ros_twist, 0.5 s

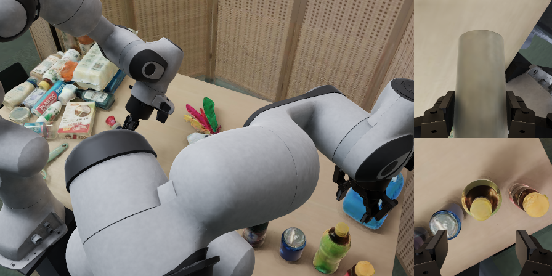R 255 -505 284, 0 0 -100, -46 -89 0, 58. L 256 138 134, -64 23 -73, -73 -47 49, 41. Camera -305 -441 1023, 59 31 -75, 47 -89 0

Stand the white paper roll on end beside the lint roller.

right_twist: {linear: {x: 0.000, y: 0.000, z: 0.000}, angular: {x: 0.00, y: 0.00, z: 0.00}}
right_gripper: {position: 0.058}
left_twist: {linear: {x: -0.129, y: 0.084, z: -0.075}, angular: {x: 0.94, y: -0.12, z: 0.36}}
left_gripper: {position: 0.000}
